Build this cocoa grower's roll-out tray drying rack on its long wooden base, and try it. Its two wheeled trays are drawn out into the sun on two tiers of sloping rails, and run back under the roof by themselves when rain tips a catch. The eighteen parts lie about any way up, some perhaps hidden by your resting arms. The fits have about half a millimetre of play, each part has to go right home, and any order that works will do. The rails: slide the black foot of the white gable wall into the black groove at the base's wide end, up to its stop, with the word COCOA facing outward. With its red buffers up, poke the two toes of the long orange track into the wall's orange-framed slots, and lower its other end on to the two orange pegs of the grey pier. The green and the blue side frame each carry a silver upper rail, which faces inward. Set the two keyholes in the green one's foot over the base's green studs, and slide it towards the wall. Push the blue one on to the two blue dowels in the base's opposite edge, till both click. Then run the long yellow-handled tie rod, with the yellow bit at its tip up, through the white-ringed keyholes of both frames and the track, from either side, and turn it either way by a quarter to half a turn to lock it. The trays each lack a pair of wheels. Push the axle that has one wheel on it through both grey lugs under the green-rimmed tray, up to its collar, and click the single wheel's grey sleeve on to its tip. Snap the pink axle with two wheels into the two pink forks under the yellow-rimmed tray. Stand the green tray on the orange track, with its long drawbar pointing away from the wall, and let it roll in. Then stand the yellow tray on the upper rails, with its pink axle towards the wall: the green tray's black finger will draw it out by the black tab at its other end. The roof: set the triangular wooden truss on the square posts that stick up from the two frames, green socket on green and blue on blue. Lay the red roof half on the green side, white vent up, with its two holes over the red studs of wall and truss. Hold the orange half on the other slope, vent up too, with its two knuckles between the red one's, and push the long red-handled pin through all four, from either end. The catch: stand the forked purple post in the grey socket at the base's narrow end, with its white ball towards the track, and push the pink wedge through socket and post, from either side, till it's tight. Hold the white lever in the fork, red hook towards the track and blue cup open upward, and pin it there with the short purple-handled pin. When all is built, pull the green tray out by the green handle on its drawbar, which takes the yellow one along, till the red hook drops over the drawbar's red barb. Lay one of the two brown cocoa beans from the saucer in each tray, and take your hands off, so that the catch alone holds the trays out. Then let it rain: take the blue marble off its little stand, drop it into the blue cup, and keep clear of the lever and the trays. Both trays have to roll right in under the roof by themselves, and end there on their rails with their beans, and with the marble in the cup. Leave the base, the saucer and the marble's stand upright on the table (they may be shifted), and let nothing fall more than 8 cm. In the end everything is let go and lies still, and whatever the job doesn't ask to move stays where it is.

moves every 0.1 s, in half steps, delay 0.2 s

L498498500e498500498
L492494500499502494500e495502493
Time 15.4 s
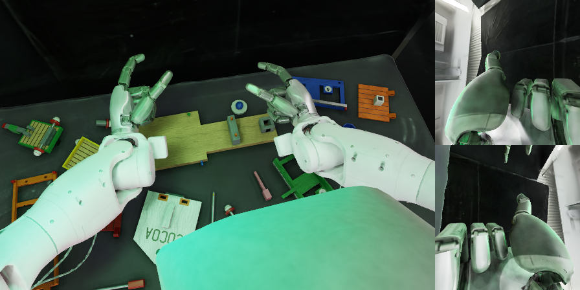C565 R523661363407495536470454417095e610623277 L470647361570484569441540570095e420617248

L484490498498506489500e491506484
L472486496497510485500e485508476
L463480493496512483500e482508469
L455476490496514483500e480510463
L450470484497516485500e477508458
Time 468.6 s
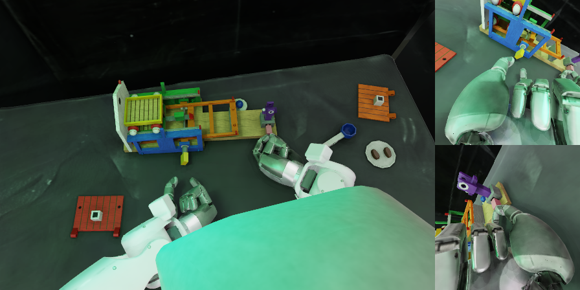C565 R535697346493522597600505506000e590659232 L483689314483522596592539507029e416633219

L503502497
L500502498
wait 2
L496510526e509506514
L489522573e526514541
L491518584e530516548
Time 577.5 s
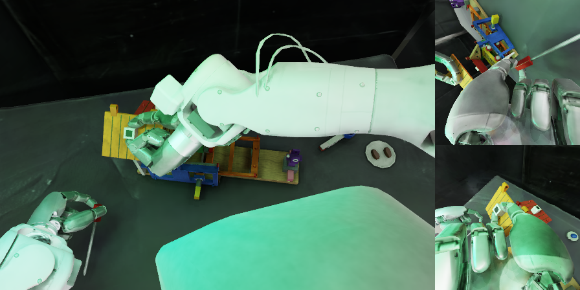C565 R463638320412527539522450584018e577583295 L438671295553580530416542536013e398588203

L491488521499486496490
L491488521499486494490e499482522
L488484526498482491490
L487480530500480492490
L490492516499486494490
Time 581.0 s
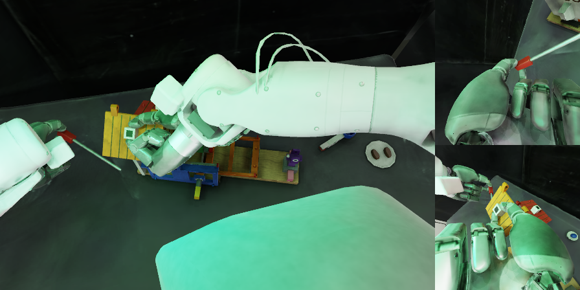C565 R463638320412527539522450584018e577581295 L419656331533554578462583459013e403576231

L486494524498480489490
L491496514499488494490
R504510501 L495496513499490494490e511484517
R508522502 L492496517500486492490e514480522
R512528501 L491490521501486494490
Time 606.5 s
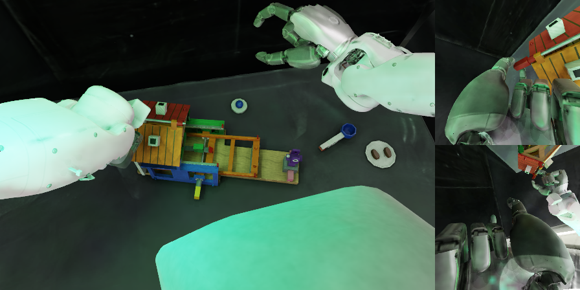C565 R525629365426561528509551414049e602567287 L449655338510550586498587450023e433553258

R548572488519476461500e510520502
R552572487517478463500e508520502
R557572486515478462500e508520502
R560572487513478462500e508520502
R563572486510478463500e508520502
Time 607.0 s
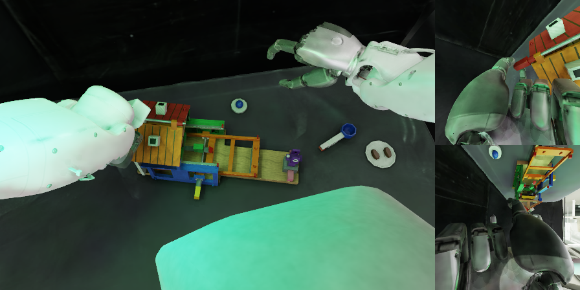C565 R537648362446580526546555430049e604573287 L449655338510550586498587450023e433553258

R565570484510478463500e508518500
R569568485510478465500e508518500
R571564486508480467500e506516499
R571560486506480466500e506514499
R569554485505482468500e506514499
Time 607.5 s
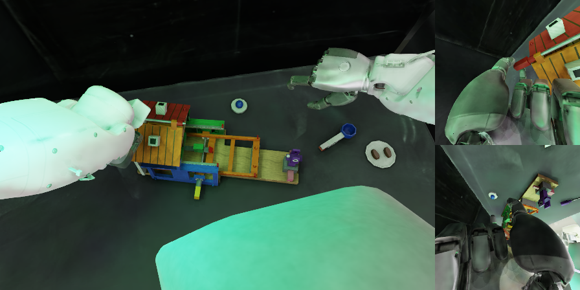C565 R554666358470592526576540448049e606577287 L449655338510550586498587450023e433553258

R569550485505482470500e507512497
R567544487502484472500e507512497
R564540488502484474500e507512497
R560536489501486476500e504510499
R556530488501488478500e504508499
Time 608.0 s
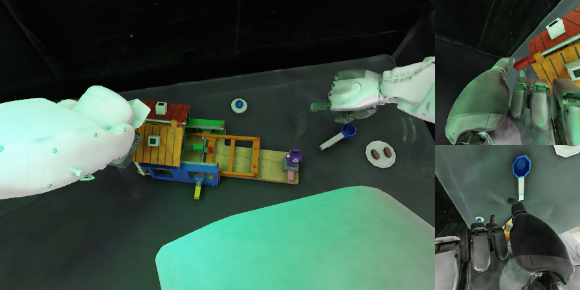C565 R571680354492596526592517464049e608581287 L449655338510550586498587450023e433553258

R549524491503488480500e505506497
R545522492502490484500e504506499
R536518494501492488500e502506498
R528512494500494490500e502504498
R519508496500496492500e502502498
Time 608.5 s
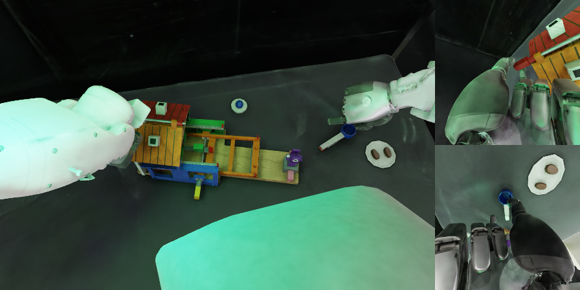C565 R584687351507596528597500475049e609583287 L449655338510550586498587450023e433553258

R513506499e502502498
R506502499e500502500
hold
hold
hold
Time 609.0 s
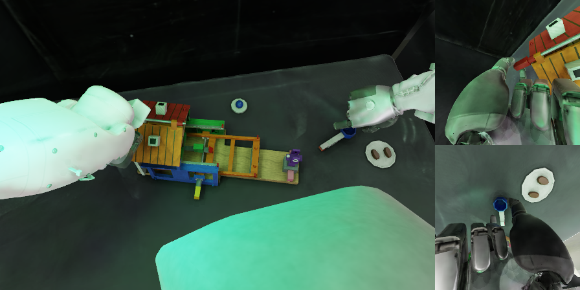C565 R588689351511595528597496477049e609584287 L449655338510550586498587450023e433553257

hold
L500496490
L500492482
L500492482
L500494484
L500496484
L499496485
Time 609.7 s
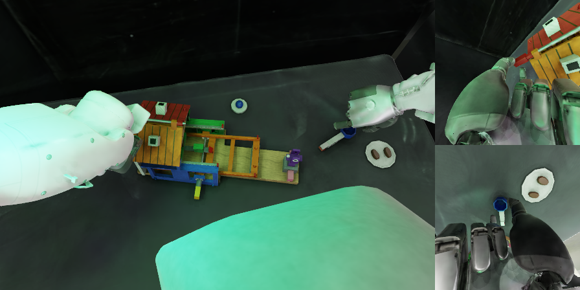C565 R588689351511595528597496477049e609583287 L449654334510550586497587450023e432551255

L499494487
L501496488
L500496490
L500496492
L500498492
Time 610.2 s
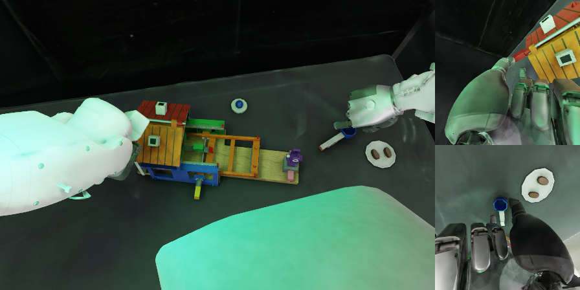C565 R588689351511595528597496477049e609583287 L449653331510550586497587450023e431550253

L500498492
L499486496
L498476500
L500478500
L500490500500500500508
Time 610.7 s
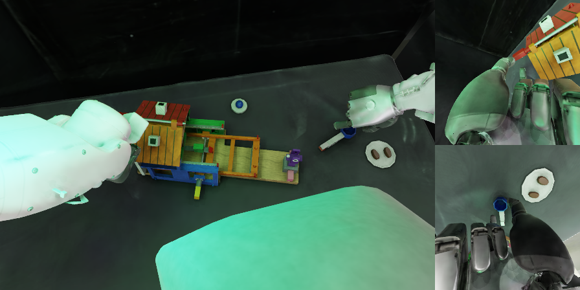C565 R588689351511595528597496477049e609583287 L449651329510550586497587450023e430548252

L500498500500500500508
hold
hold
hold
hold
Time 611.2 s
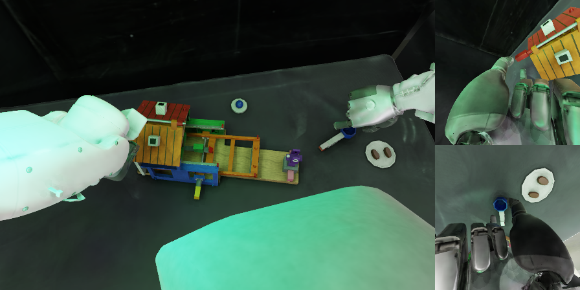C565 R588689351511595528597496477049e609583287 L449649329510550586497587450030e430546249

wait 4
L500470502e495490485
L499402506e483468449
L499350504e473458422
L500372498e476470433
L500442498e491488469
L500488498
hold
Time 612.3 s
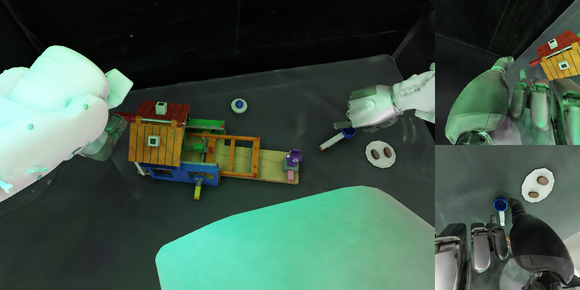C565 R588689351511595528597496477049e609583287 L449625329510550586497587450030e426540238

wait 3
L500500502e500500500
L503502505502502500500e497504503
L508502510506506501500e495508505
L511504515508508500500e492512506
L516506520508510500500e490516510
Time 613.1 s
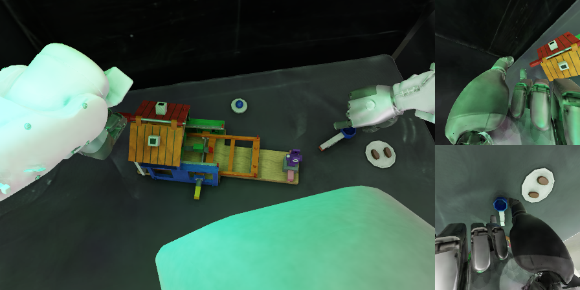C565 R588689351511595528597496477049e609583287 L450624330511549587496587451030e425541238

L521508523510514500500e489522512
L525508526515516499500e485524511
L529506527517518498500e483528512
L533504526519520498500e483532512
L537504527521522499500e481534512
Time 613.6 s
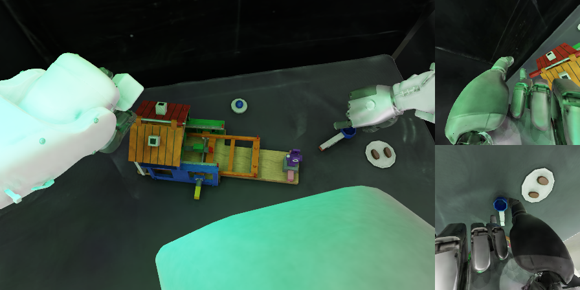C565 R588689351511595528597496477049e609583287 L455625336522539590491592463030e422546241

L541502528521524497500e481538512
L544500524524524495500e481542512
L544496522526524496500e479544510
L545494519526526496500e480546508
L544490514528528494500e479546503
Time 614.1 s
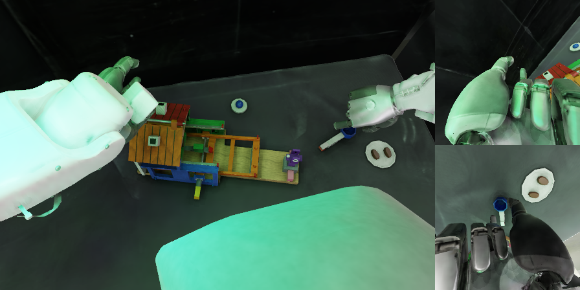C565 R588689351511595528597496477049e609583287 L466625344542518589487598486030e417556244

L543488508528528494500e479548501
L543486502528528496500e480550499
L540486497530528497500e481550496
L535486490530526497500e481548494
L533488483529526498500e482548490
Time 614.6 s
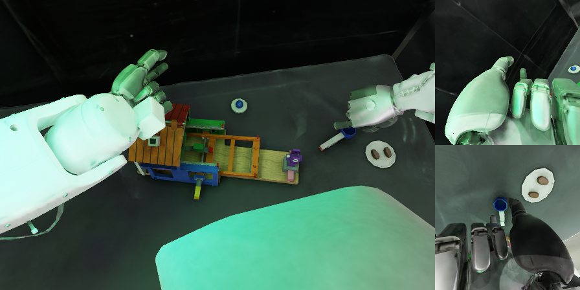C565 R588689351511595528597496477049e609583287 L478621347565494576491598516030e412568244

L530490478529528500500e483546486
L525494473528528502500e483544484
L520496468528526504500e484542480
L517500463525526506500e485540478
L514506458524526510500e485538476
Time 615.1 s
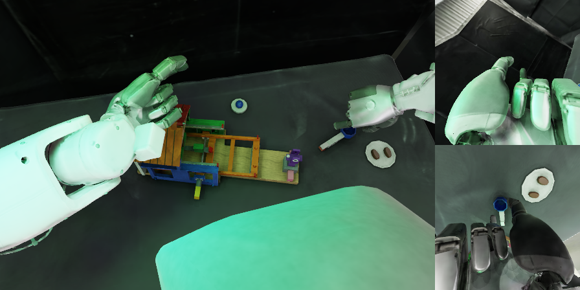C565 R588689351511595528597496477049e609583287 L487617341582476552498590544030e408580241

L510512457522524511500e487534476
L508518455520524511500e489532475
L506522454520522513500e489530475
L502526455517520514500e491526475
L500530455515520516500e491522475
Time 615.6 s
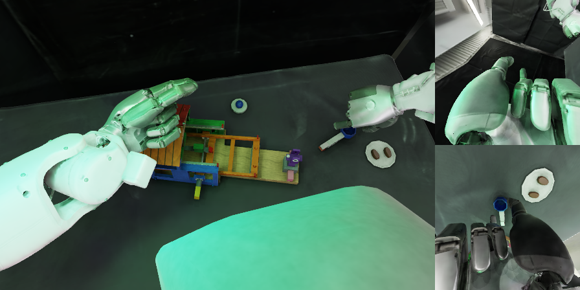C565 R588689351511595528597496477049e609583287 L490619330594475525503578563030e404589235

L498532456512520517500e493518476
L495532460512518517500e493516478
L494532464511516515500e494514480
L493534468507514514500e496512483
L493532470505512513500e496510483
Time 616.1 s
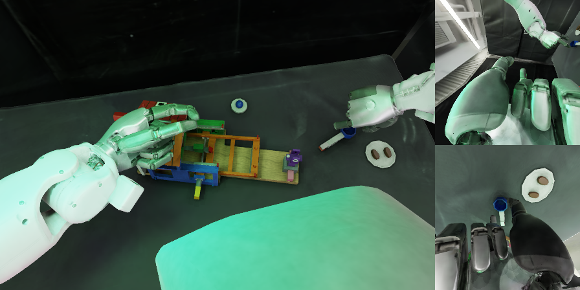C565 R588689351511595528597496477049e609583287 L490626318599488505505569572030e402594229

L493526476506508512500e497508485
L494520480504506509500e496504489
L495516487503506507500e498502491
L497510493501504504500e499502496
L498504498e500502498
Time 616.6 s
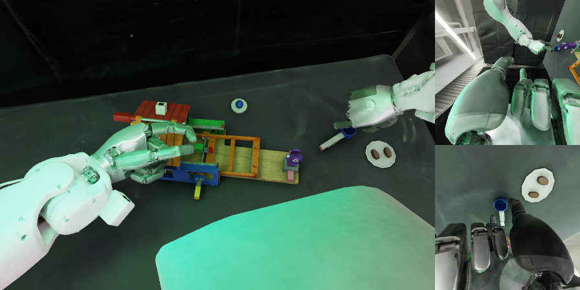C565 R588689351511595528597496477049e609583287 L489633312600498495505566575030e401596226

hold
hold
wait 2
L503502497502502502500e500500500
L514500491505508503500e503504507
L530500484511516507500e505506513
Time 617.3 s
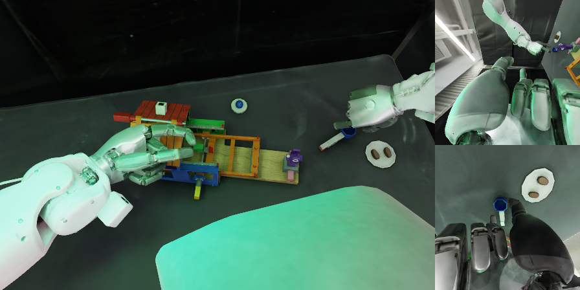C565 R588689351511595528597496477049e609583287 L489634311600500493505565576030e401597226

L544502477516522512500e508510520
L552502469521528515500e509512525
L558506462525534516500e512514529
L563508459528536519500e515516532
L563512459530538519500e519520535
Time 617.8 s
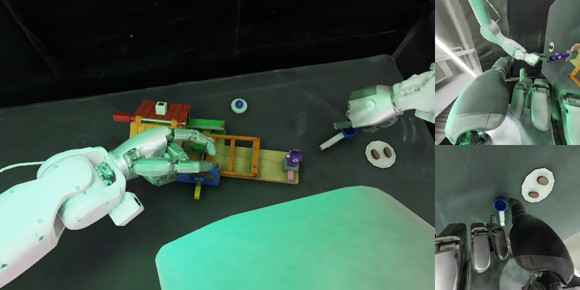C565 R588689351511595528597496477049e609583287 L499634305596512475514555582030e403599230

L559516458534540522500e520520537
L555518459536540523500e523520536
L551520465538538523500e524522536
L546522471540536524500e527522535
L542522479540534524500e527522535
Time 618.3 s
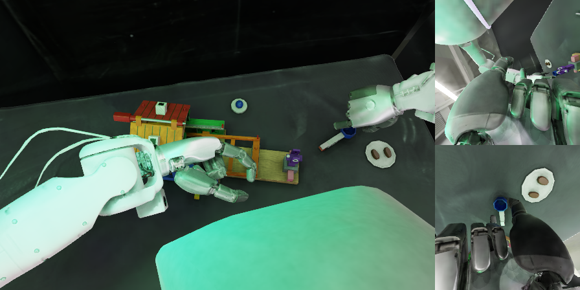C565 R588689351511595528597496477049e609583287 L514639294577543452536533587030e408604239

L538518488538530521500e527522533
L532516495536524521500e528520529
L529514500535520518500e525518524
L523510505531518515500e524516522
L521506509525514514500e522514519
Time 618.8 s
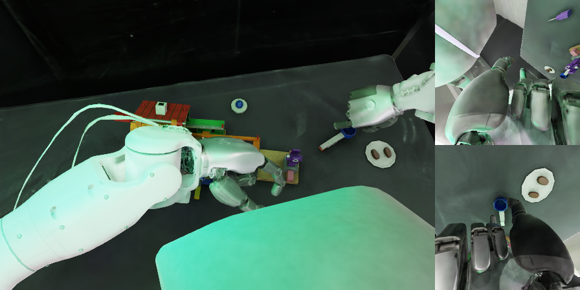C565 R588689351511595528597496477049e609583287 L524644291551574456555512583030e415609247

L516502510522510511500e519512515
L512502509517506508500e512510509
L507500504509504504500e507506504
Le502502500
hold
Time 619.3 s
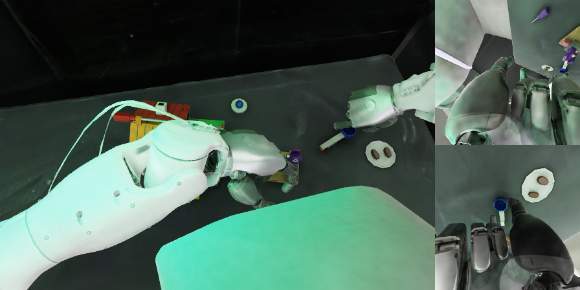C565 R588689351511595528597496477049e609583287 L528645293538587468562501578030e420612251

hold
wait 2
L502526509498498498500e504512499
L507592524497494495500e517536496
L509668525499494496500e533562491
L506712499e540574485
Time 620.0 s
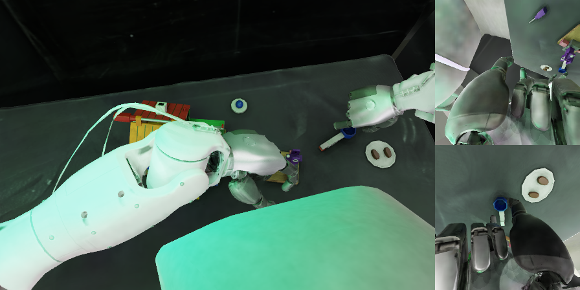C565 R588689351511595528597496477049e609583287 L529650295539587469561501579030e421615251

L501702469499506504500e541568481
L500636463501508504500e530546484
L503554480e512518492
L501510496
hold
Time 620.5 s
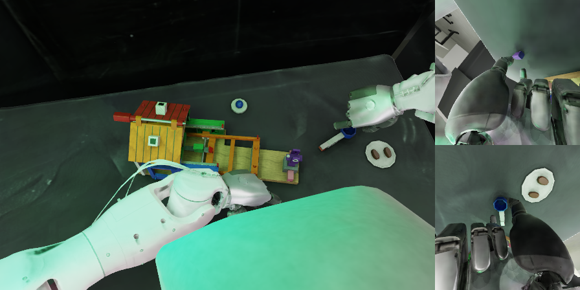C565 R588689351511595528597496477049e609584287 L529693292538587469562501578030e429629248

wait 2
R500508502
R500514502
R500516502
R500514502
R500512500
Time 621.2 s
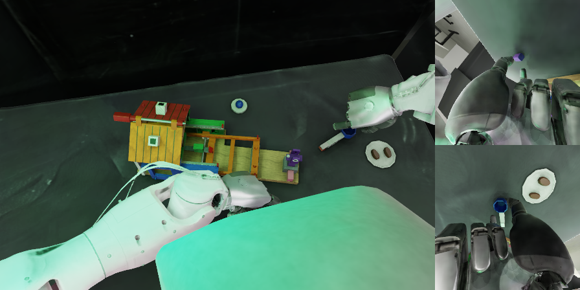C565 R588691351511595528597496477049e608585287 L529693292538587469562500578030e430629248

R500508502
R500508502
R500510500
R500510500
R500508502e507512495
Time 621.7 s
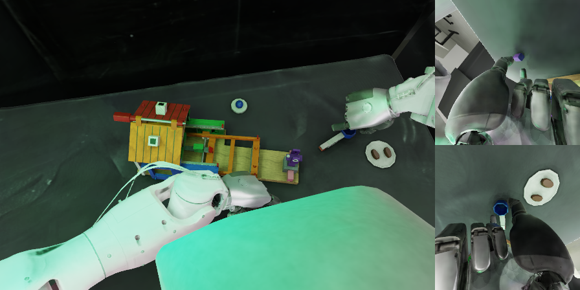C565 R589693352511595528597496477049e608588288 L529693292538587469562500578030e430629248

R500506502e509512496
R504508499
R502508500
R502508500
R500508500
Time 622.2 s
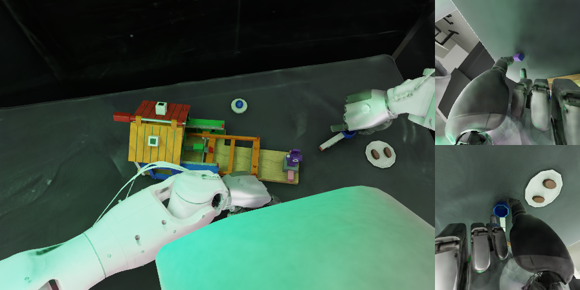C565 R589695352511595528597496477049e608590288 L529693292538587469562500578030e430629248

R500508500
R497506497500500502487
R495504495500500502487
R497502495500500500494
R498500498500500500480
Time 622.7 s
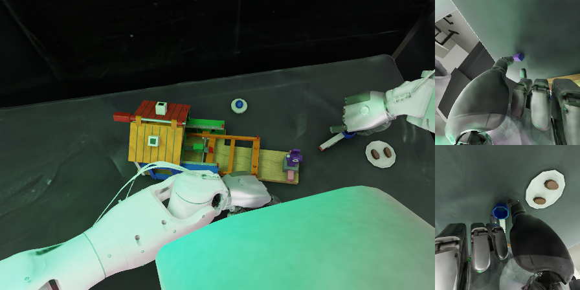C565 R588696352510596528597496477041e608592288 L529693292538587469562500578030e430629248

R500500500500502500479
R502500500500502500485
R502500500500500500485
R502500500500500500485
hold
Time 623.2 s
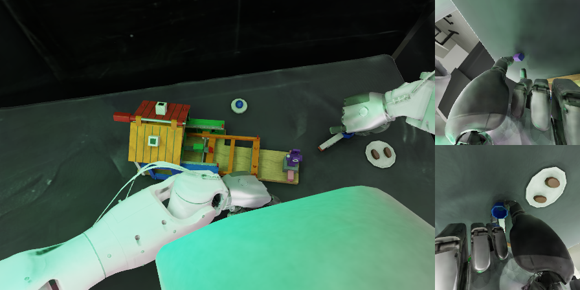C565 R588697351510596528597496477034e608591288 L529693292538587469562500578030e430629248

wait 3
R500488500
R500476500
R502482500
R502482500
R500476500
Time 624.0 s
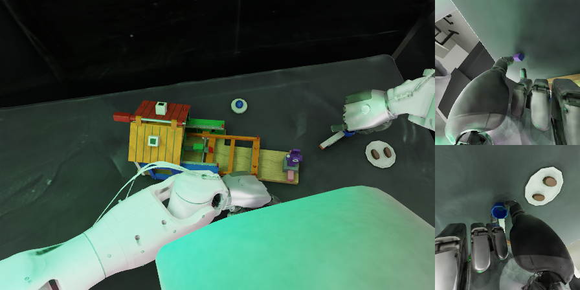C565 R588694351510596528597497477034e609589287 L529693292538587469562500578030e430629248

R502482502
R502492500
R502494498
R502494500
hold
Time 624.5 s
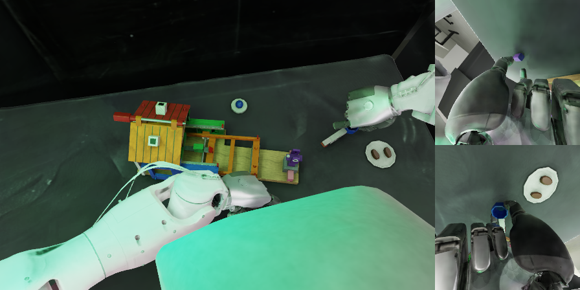C565 R588690351510596528597497477034e610586286 L529693292538587469562500578030e430629248

hold
hold
L502506498
L502512498502498502500
L503514497
L505512497501498504500
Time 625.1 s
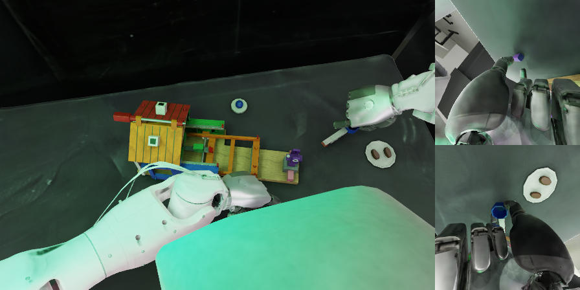C565 R588690351510596528597497477034e610586286 L529694292538587470562500578030e430630248

L505510497
L503506497
L500508498
L502508498502498502500
L502508498
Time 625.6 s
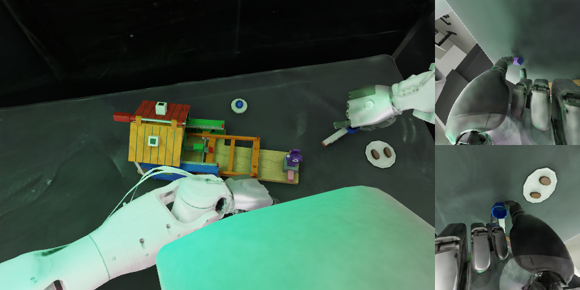C565 R588690351510596528597497477034e610586286 L530697292537588470561501579030e431631248

L502508498
L502508498502498502500
L503508497
L503508497
L502506498
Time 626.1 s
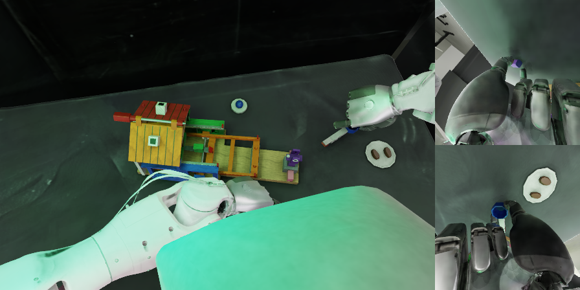C565 R588690351510596528597497477034e610586286 L531699291536589472560501580030e431631247

L502506498502498502500
L500506500
L503502497500500500487
L507500497500500500487
L507500495500500500494
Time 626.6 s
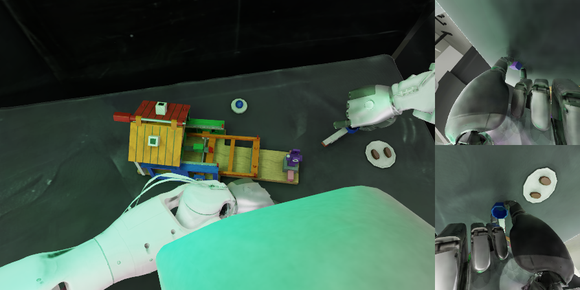C565 R588690351510596528597497477034e610586286 L531700291535590473559501580028e432632247

L505500497
L502502498500500500483
L502500500500500500483
L500500500500500500489
L500500500500500500489
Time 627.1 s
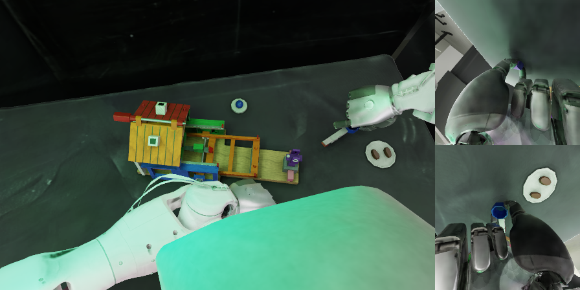C565 R588690351510596528597497477034e610586286 L532700290535590473560501580013e432632247

L500502500500500500489
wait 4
L500488500
L500476500
L500480502
L500482500
L500474500
L500480502
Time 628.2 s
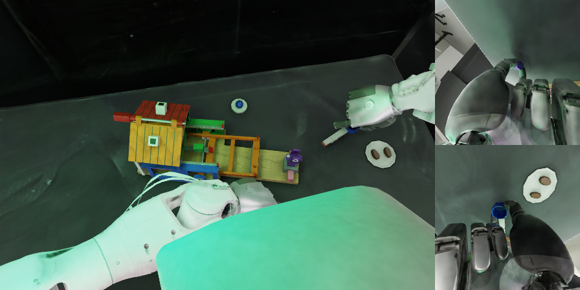C565 R588690351510596528597497477034e610586286 L532697290535590473560501580013e431631247

L500490502
L500492500
L500494502
hold
hold
